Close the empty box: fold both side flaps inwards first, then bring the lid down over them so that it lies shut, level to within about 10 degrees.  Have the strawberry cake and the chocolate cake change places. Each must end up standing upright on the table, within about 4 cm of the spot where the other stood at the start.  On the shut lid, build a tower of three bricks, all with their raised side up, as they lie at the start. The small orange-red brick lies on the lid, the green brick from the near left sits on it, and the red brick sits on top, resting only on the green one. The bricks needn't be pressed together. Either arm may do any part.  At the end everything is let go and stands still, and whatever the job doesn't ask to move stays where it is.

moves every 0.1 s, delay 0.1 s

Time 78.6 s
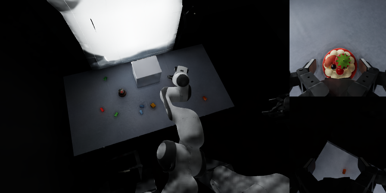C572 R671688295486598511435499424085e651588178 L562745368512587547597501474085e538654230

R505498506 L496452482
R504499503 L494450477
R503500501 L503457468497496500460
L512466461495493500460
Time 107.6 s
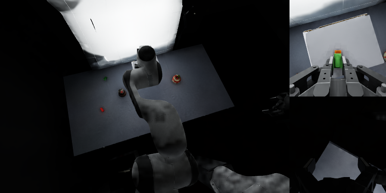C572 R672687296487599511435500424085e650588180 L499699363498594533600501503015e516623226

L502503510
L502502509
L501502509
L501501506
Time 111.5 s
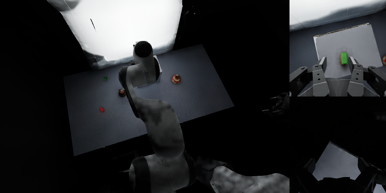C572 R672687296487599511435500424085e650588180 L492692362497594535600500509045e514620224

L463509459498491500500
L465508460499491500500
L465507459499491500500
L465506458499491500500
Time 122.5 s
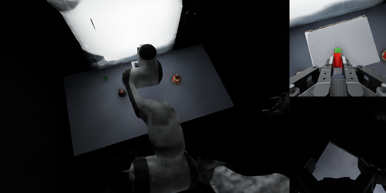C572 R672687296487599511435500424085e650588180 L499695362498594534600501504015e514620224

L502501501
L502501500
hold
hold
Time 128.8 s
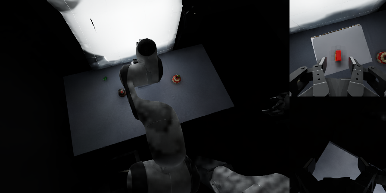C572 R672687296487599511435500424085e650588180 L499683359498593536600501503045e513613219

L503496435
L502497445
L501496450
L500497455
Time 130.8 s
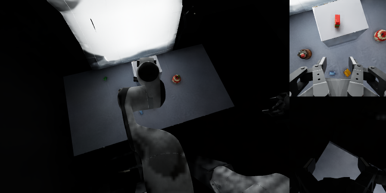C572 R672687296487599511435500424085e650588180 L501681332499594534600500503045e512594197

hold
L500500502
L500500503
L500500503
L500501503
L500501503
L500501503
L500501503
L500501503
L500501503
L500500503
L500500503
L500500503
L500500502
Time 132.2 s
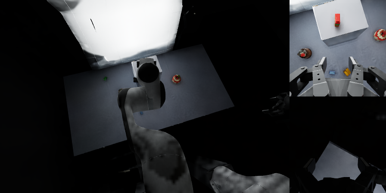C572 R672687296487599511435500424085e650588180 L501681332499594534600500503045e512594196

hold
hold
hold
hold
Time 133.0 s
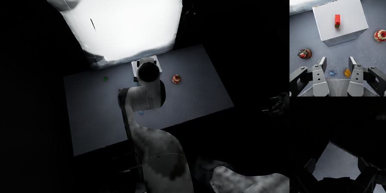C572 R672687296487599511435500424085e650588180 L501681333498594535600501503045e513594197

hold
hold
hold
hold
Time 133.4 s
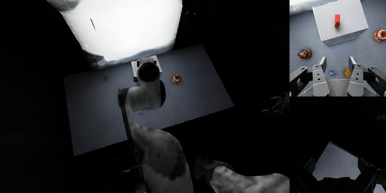C572 R672687296487599511435500424085e650588180 L501681333498594535600501503045e513594197

hold
hold
hold
hold
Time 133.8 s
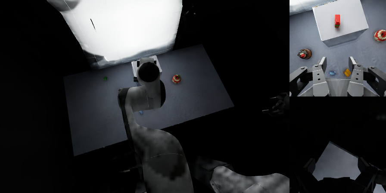C572 R672687296487599511435500424085e650588180 L501681333498594535600501503045e513594197

done
